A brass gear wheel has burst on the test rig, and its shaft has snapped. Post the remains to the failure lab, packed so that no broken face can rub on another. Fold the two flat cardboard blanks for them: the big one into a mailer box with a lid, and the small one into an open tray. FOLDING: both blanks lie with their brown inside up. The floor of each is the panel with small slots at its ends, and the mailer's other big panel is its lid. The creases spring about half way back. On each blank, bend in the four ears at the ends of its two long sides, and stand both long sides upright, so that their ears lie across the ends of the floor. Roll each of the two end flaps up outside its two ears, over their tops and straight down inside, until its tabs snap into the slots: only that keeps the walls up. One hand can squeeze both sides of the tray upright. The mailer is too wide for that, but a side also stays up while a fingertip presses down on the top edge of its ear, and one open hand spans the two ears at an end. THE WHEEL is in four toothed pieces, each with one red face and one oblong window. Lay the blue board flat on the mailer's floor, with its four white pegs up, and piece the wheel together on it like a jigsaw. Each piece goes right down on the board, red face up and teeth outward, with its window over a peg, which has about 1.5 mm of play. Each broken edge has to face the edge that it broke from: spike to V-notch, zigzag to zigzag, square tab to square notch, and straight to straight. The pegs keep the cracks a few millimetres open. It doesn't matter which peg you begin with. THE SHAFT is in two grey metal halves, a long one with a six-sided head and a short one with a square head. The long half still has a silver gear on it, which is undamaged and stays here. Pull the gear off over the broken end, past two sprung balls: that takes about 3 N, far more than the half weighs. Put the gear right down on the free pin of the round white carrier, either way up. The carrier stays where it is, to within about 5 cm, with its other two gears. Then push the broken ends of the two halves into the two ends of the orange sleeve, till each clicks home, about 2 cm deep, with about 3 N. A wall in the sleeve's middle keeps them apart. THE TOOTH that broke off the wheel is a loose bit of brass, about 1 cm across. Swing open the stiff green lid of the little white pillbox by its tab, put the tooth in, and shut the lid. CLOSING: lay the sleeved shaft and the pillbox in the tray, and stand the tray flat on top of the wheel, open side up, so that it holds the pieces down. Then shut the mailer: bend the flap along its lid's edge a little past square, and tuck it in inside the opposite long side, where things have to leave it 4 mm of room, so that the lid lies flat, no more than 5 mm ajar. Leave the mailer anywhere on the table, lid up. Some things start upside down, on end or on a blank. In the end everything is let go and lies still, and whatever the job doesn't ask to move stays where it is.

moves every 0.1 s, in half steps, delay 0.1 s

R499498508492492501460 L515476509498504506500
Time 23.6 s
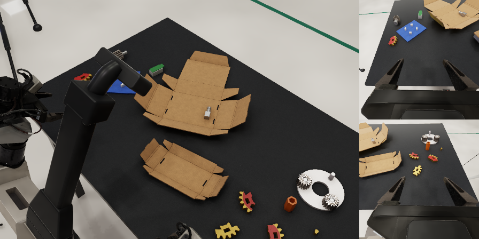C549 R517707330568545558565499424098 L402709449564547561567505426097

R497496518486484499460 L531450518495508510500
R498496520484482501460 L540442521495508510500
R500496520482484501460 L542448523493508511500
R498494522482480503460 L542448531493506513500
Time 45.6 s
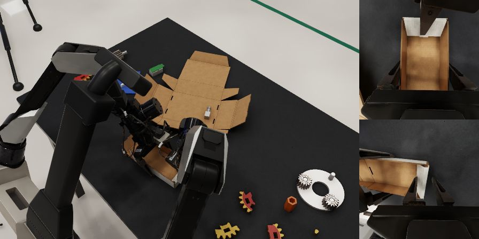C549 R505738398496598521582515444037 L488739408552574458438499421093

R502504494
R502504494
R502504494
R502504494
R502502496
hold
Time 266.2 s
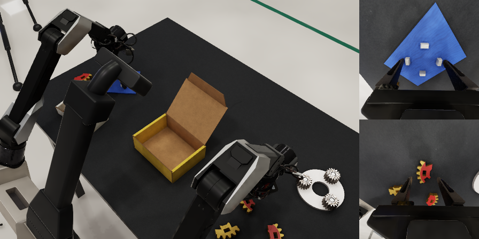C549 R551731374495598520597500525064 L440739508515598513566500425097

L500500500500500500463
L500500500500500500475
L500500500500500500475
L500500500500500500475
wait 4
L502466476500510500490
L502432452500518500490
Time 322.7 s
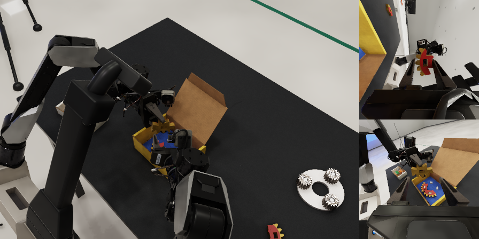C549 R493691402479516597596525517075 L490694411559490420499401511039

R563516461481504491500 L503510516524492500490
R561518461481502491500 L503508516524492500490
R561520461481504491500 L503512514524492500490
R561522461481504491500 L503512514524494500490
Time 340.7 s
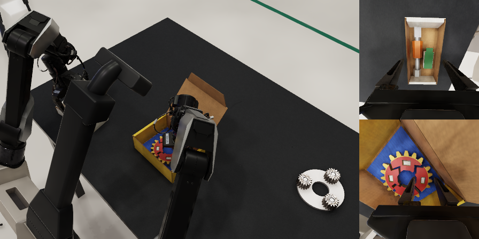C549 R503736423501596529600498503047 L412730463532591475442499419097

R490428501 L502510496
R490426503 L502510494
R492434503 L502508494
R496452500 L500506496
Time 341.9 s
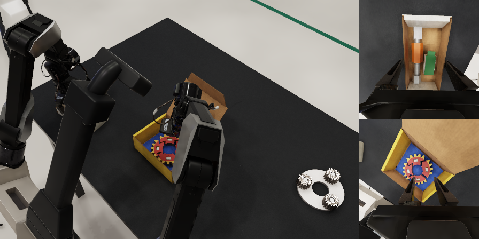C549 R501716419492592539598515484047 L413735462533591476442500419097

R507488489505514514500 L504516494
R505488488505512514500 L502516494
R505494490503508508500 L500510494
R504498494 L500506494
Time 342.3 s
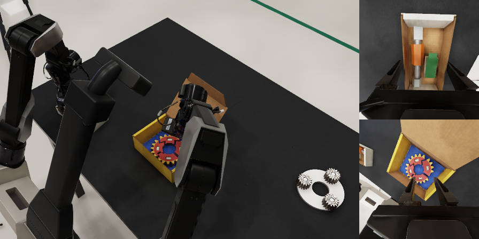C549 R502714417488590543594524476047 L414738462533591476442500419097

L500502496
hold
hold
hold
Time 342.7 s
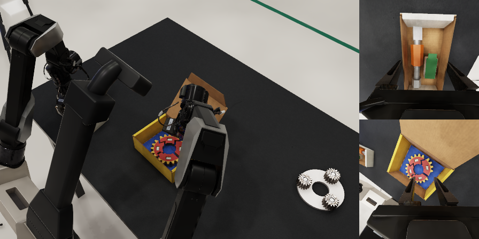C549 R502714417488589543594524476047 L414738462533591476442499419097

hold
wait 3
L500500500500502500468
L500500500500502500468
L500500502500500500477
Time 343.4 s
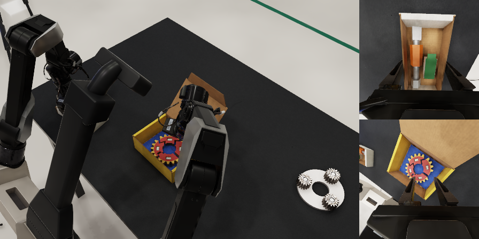C549 R502714417488590543594524476047 L414738462533591476442499419088

L500502500500500500477
L500502500500500500477
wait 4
R506496502502506506493 L504470498
R512490499505512514493 L506440498
R516486499505516516500 L512420501
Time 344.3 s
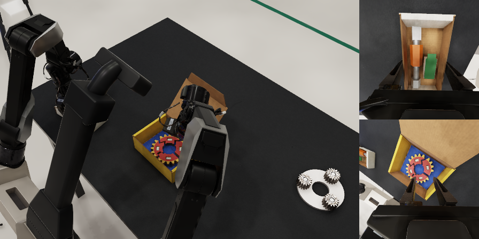C549 R502714417486589544592528473042 L413736460531591473442496419088

R512488499503510510500 L513444507508502495490
R512490501505510510500 L522448496508504495490
R514490503505514516500 L533442483
R518488501505516518500 L541434481504506498490
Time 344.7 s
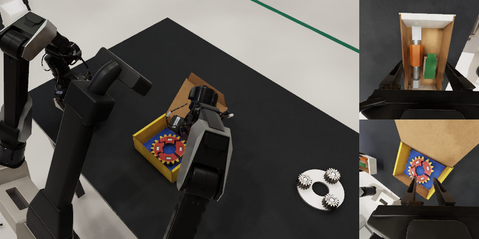C549 R504712417481586548586538466041 L416726459531591473442496419088

R518488503503516518500 L552452474506508496490
R518488503503514518500 L562474465506508496490
R518488503505514518500 L567482457504510494490
R518488503503516518500 L567484457502510494490
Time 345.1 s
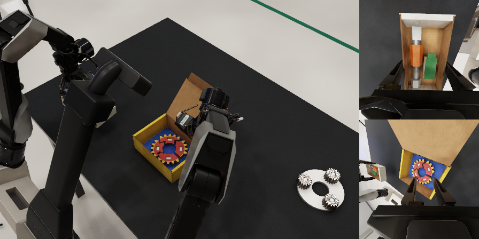C549 R507710417476582552577549459041 L424720454529592474440496420088

R518488503503516518500 L569486457502510494490
R518488503503514518500 L569488457502508494490
R512492503503508510500 L542492473500506496490
R512492503501508510500 L542492473500506496490
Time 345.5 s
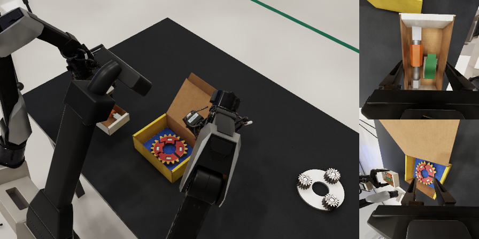C549 R511708417471577557564560452041 L437719445528592473436498424088

R514490505501512516500 L554492468500504498490
R520490502502514520500 L569490457500508496490
R512496501501508512500 L544494475500506496490
R512496503501508510500 L544494473498506496490
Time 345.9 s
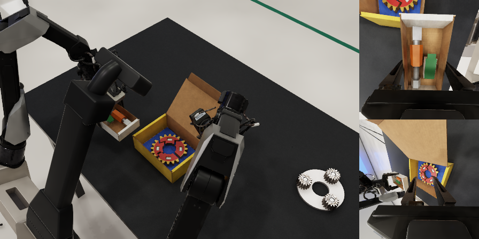C549 R514706418467573560553567448041 L446718439527592473433498426088

R512492503501510518500 L554492468
R518490505502512520500 L567490457500506496490
R512496503501506510500 L542494473
R510498503499506510500 L542496473498504498490
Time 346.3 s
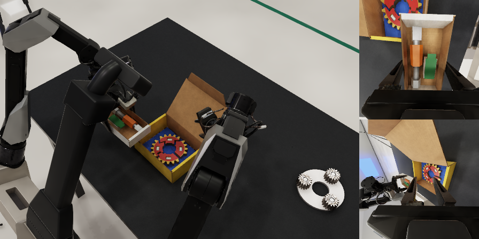C549 R516703418463568564541573446041 L456718433528592472431499428088

R512496503499510518500 L554494470498504500490
R518496505500512522500 L567492459498506498490
R512500503499506512500 L542496473
R512500505499506512500 L542496471500504498490
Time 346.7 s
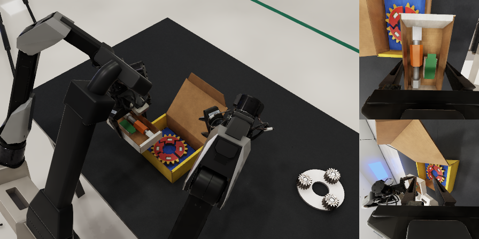C549 R518701419460563566529577444041 L465717428527592472429499429088

R512496505499508518500 L552492468500504498490
R516498505498510520500 L563490461
R510502503497506512500 L542498475
R510502503499504510500 L535498479
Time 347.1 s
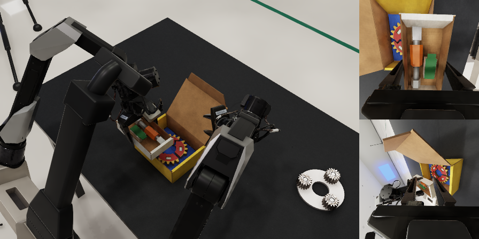C549 R521700420457558569516580442041 L474717421526592471427499431088

R508500503499504512500 L533492481
R510502503499504510500 L535488481
R506502504499502508500 L527490484
R504504504496502506500 L521492488
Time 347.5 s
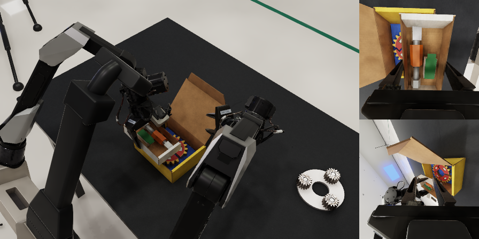C549 R523699420454555570509581442041 L480717417526592471427499432088

R504504504498502506500 L519492491
R504504502498502506500 L517492493
R504504502498502506500 L517490493
R502502502 L516490493
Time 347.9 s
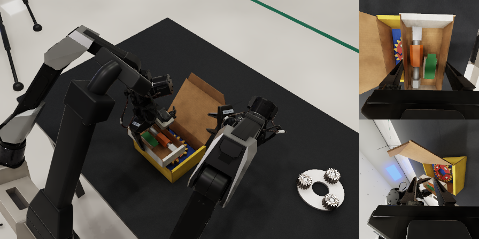C549 R523699420453554570505581441041 L483717415525592471427498432088

R504504502498502504500 L516490495
R502504502 L510490499
R502504502 L506490502
R500504502 L502490502
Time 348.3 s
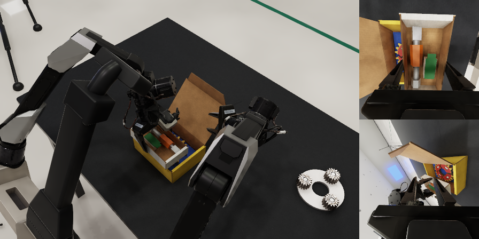C549 R524698420453553571502581441041 L485717414525592471427498432088

R500504502 L502490502
L502490502
L502490504
L502490504
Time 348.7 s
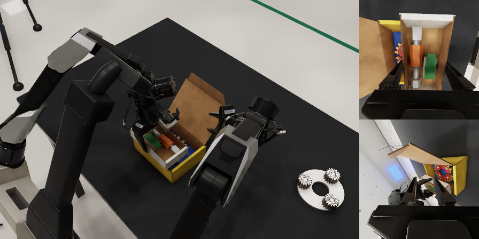C549 R524699421453553570502581441041 L485717414525592471427498432088

L502492502
L502494502
hold
hold
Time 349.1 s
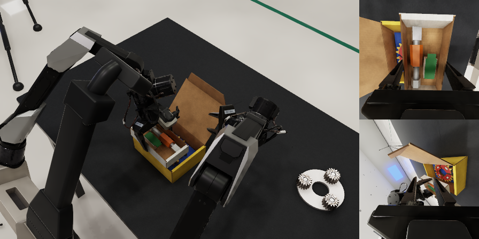C549 R524699421453553570502581441041 L485716414526592471427499431088

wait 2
R510496503499506514500 L519502515496500496490
R521490508498510528500 L538504529491500493490
R529492510497512534500 L547514539493498492490
R529496512495512535500 L543520533494498494490
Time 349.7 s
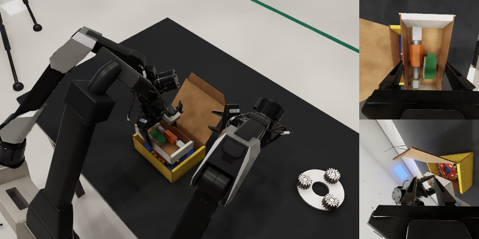C549 R526697422449547572488580440041 L490715417530589467427499431088

R527498512495510535500 L523530516
R527496514495508535500 L507538508
R527498514495508535500 L492532507
R529498516495508535500 L487522509
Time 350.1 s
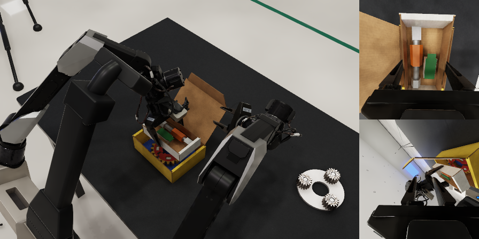C549 R531695424443535574464571439041 L494719420533588465428499431088

R529500516495506535500 L490514507502500504490
R529498516495504535500 L498508500504500504490
R527500516493504535500 L500508498506500506490
R527500516493504535500 L502512496506500506490
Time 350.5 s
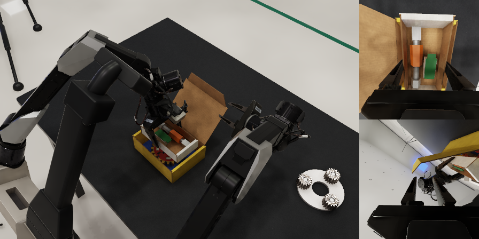C549 R536693427439523576445556438041 L493721422531589467428499431088

R527500516495502535500 L502514496506500506490
R527500514494500533500 L500514496507502508490
R519504509497500518500 L500524498502502506490
R508506503 L502532498
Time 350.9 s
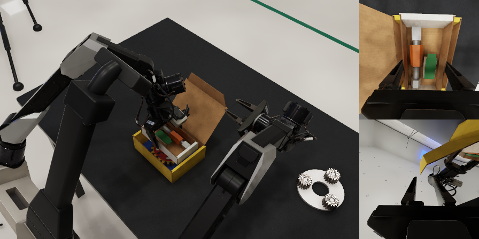C549 R541692430436512576433538436041 L493723421528592471428500431088

L500530500
L496528500
L498524500
L498522500
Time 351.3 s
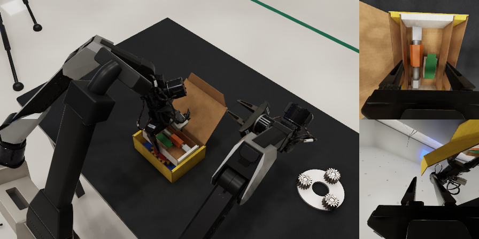C549 R541692430436511576432537437041 L493727421527592471428499431088

L498520500
L498522500
L498522500
L498520498
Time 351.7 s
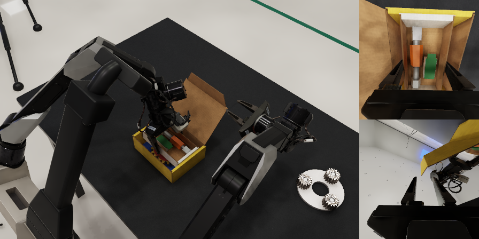C549 R541693430435511576432537437041 L494729421527592471428499430088

L498514498
L498508498
L498506500
L498508500
L498506500
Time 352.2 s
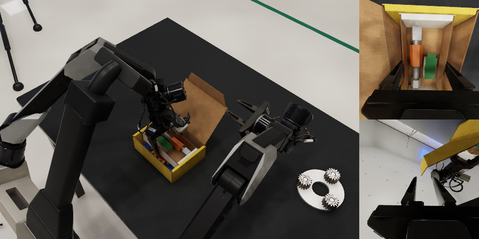C549 R541693430435511576432537437041 L493731421527592471428499431088

L498506500
hold
hold
hold
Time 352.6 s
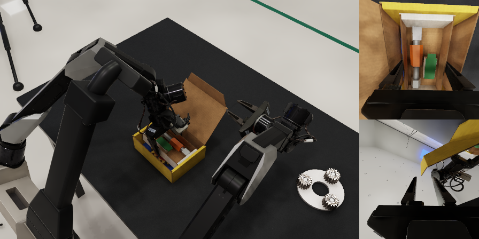C549 R541693430435511576432537437041 L493731421527592471428499431088

hold
hold
L500500500500500500514
L500500500500500500509
L500500500500500500507
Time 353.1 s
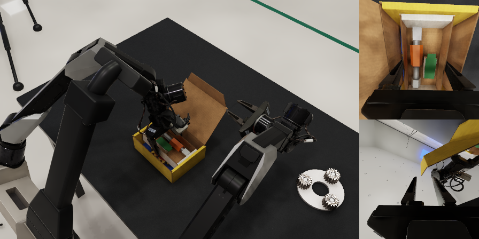C549 R541693430435511576432537437041 L493731421527592471428499431092

hold
hold
hold
L498480498
L500460498
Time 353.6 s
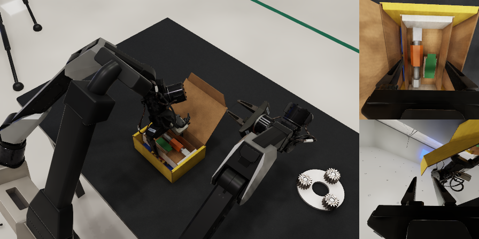C549 R541692430435511576432537437041 L493731421527592470428499431096

L504430500
L506410500
L481428511497500488500
L456458523496500480500
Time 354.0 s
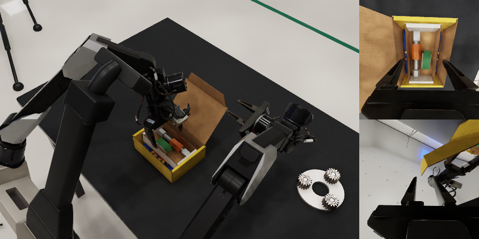C549 R541692430435511576432537437041 L493719421527592470427499431096

L440476529497500484500
L436470531497500482500
L436468533494500478500
L440472531497498482500
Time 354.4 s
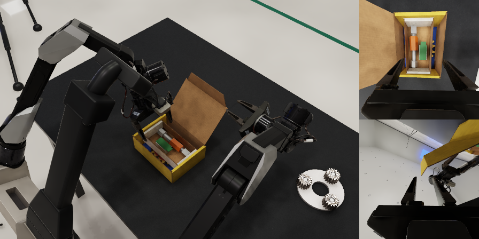C549 R541692430435511576432537437041 L483715425537587466426505433096

L440470531499498482500
L442472526497500482500
L444476528497500484500
L467482519499498490500
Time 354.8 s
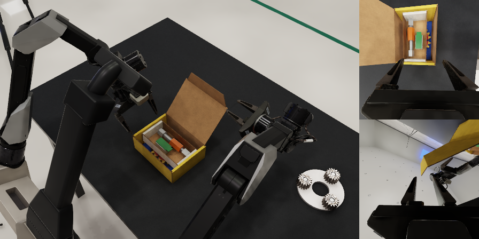C549 R541692430435511576432537437041 L472711430547581464427512433096

L473486514499498492500
L473490512497500490500
L471492514499498492500
L477490512500498494500
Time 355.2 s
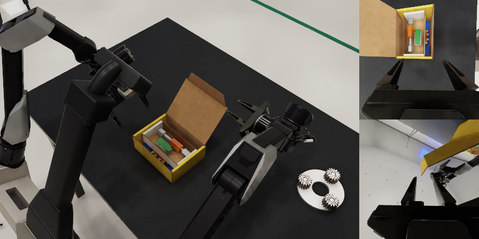C549 R541692430435511576432537437041 L466709433552577463428516433096

L483492509500500494500
L485494509
L484496507500500496500
L486494505
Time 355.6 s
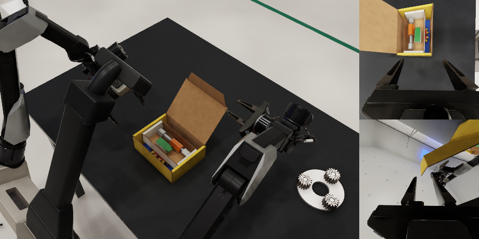C549 R541692430435511576432537437041 L463707435554575462428518433096

L486496507500498496500
L490496505
L494498502
hold
